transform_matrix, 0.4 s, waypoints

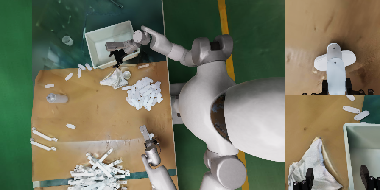R 460 -320 204, 77 22 -60, 28 -96 1, 71. L 251 246 74, 0 0 -100, -93 -37 0, 26. Camera 287 -31 994, 0 -7 -100, -100 7 0
right matrix: 0.571 0.284 0.770 0.460 0.178 -0.959 0.221 -0.320 0.801 0.011 -0.598 0.204; gripper: 0.071
left matrix: 0.373 -0.928 -0.003 0.251 -0.928 -0.373 0.000 0.246 -0.001 0.003 -1.000 0.074; gripper: 0.026

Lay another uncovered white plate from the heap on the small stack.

left matrix: 0.373 -0.928 -0.003 0.250 -0.928 -0.373 -0.001 0.245 0.000 0.003 -1.000 0.035; gripper: 0.022
